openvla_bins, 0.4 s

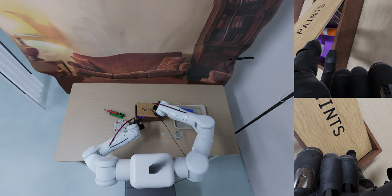R 78 83 1436, -23 -59 77, -9 -78 -62, 79, tips -24 -101 197, -18 -200 203, -6 -135 119, 4 -134 105, 26 -135 103. L -54 178 1396, 35 -75 56, -27 50 83, 24, tips 17 136 190, 19 170 187, -2 143 106, 14 142 90, 39 133 86. Camera 1410, 0 -50 -87

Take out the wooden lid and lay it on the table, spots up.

128 128 128 128 128 128 231 128 128 128 128 128 128 128 128 128 128 128 128 128 128 128 128 128 128 128 128 128 59 128 128 128 128 128 128 128 128 128 128 128 128 128 128 128
